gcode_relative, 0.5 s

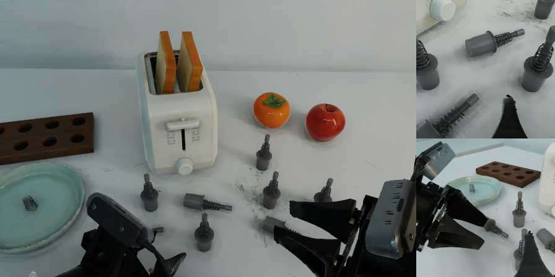R 247 -79 163, 55 81 -20, 83 -56 -3, 38. L 265 79 71, 66 -55 -51, -63 -78 1, 48. Camera 19 29 507, 73 -2 -68, -1 -100 2

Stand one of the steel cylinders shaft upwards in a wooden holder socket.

T1 G91 G1 X10.7 Y25.1 Z3.7 A-0.6 B-0.7 C7.1 S29.7
T2 G91 G1 X9.6 Y-17.9 Z-11.2 A0.4 B-0.4 C-1.4 S47.6
